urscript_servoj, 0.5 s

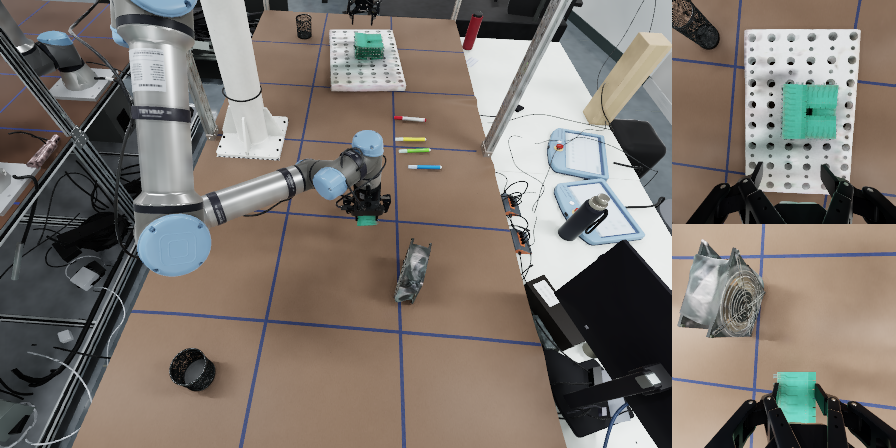R joints 55 -88 107 -76 122 133, 481 -492 131, 8 1 -100, -100 -4 -8, 59. L joints -69 -84 -114 -95 -137 -129, 431 585 213, -2 -8 -100, 100 9 -3, 87. Camera 419 -1140 1004, -3 57 -82, 100 7 1
servoj([0.9588, -1.5356, 1.8643, -1.3179, 2.1307, 2.3214]) # right
rq_move(82) # right
servoj([-1.1965, -1.4601, -1.9897, -1.6608, -2.3851, -2.2455]) # left
rq_move(0) # left

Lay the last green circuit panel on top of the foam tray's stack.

servoj([0.9245, -1.3825, 2.0879, -1.6599, 2.1093, 2.3748]) # right
rq_move(179) # right
servoj([-1.1202, -1.6317, -2.2113, -1.3694, -2.3198, -2.3359]) # left
rq_move(1) # left
